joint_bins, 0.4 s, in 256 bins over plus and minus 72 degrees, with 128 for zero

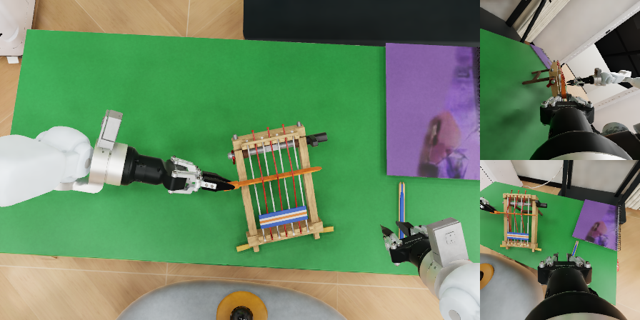R joints 13 9 -93 121 86 -18 23, 372 -264 336, 45 22 -86, 39 -92 -3, 27. L joints 164 54 -63 -72 -123 -5 65, 417 41 371, -5 -97 -24, -57 -17 80, 16. Camera 172 -2 1461, 26 2 -97, 9 -100 0

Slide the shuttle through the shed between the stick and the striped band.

113 132 122 132 140 162 160 70 128 128 128 128 128 128 128 0
